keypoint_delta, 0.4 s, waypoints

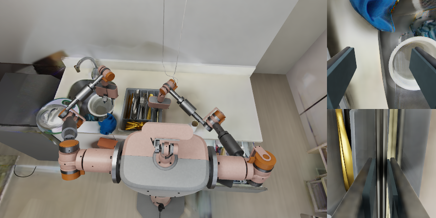R -23 1217 677, -14 98 12, 99 15 -4, 9. L -360 1164 704, -7 98 -16, -98 -4 19, 51. Camera 1293, 2 87 49, 100 -2 0

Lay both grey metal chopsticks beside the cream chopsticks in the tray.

R497518500507502502489499502 L500500500504500499495500501
